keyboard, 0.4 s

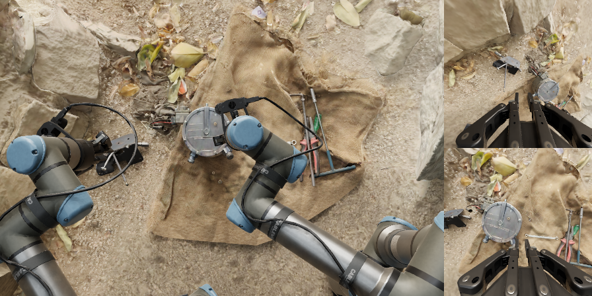R 37 1228 173, -4 99 14, 97 0 26, 17. L -309 1125 113, 23 96 13, 66 -25 71, 24. Camera 1439, 0 99 11, 100 0 0

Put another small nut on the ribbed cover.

R> d16 r11 s13 x1 L> d2 r4 s6 i1 e4
